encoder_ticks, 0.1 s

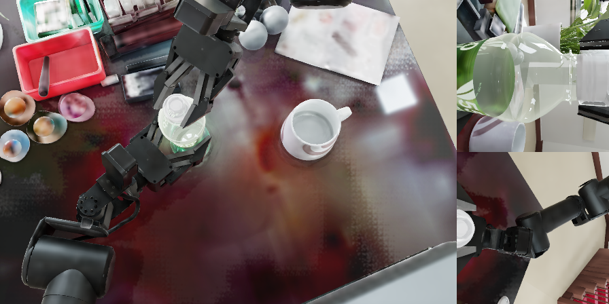R joints -90 -23 126 -74 -66 -26 58, 380 46 218, -50 71 -49, 82 58 0, 40. L joints -2 29 -34 -82 19 -17 -36, 386 29 82, 40 -90 -17, -91 -41 0, 63. Camera 160 47 874, 20 -7 -98, -35 -94 0
1024,1789,3481,1211,1297,1753,2713,40,2020,2383,1662,1113,2260,1858,1635,63

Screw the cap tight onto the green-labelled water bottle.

985,1665,3489,985,1301,1886,2447,29,2021,2384,1661,1112,2257,1859,1635,22
